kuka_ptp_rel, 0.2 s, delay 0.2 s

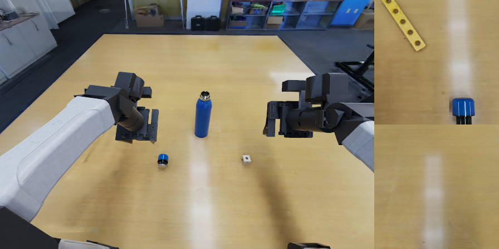R joints -1 73 70 -42 -1 0, 330 -252 213, 71 1 -71, -1 -100 -2, 74. L joints -11 86 79 -55 -4 -9, 324 190 175, 48 -2 -88, -3 -100 1, 73. Camera -14 43 617, 69 -1 -73, -1 -100 1

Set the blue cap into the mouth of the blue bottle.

L: PTP_REL {A1 -1.20, A2 3.79, A3 1.85, A4 -2.17, A5 0.49, A6 -1.37}
